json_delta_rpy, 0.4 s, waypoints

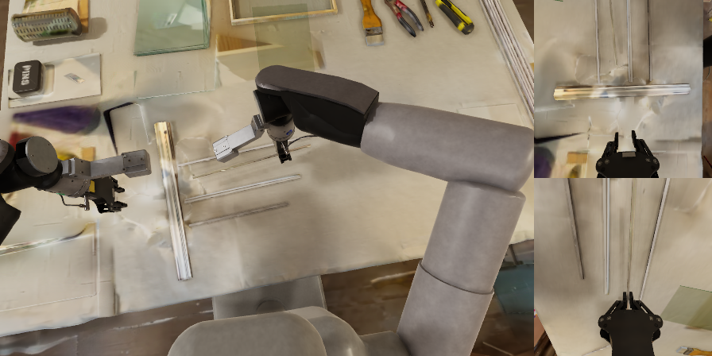R 436 -98 48, 0 -8 -100, 99 13 -1, 5. L 382 291 70, 1 -13 -99, -100 -5 0, 30. Camera 154 -23 796, 29 -4 -96, -16 -99 -1

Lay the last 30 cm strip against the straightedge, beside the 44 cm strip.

{"right": {"position": {"x": 1.7, "y": 19.9, "z": -4.1}, "rotation": {"roll": -0.3, "pitch": -0.2, "yaw": -1.6}, "grip": 0.00}, "left": {"position": {"x": 1.1, "y": 15.5, "z": 1.8}, "rotation": {"roll": -0.1, "pitch": 0.0, "yaw": 0.3}, "grip": 0.44}}
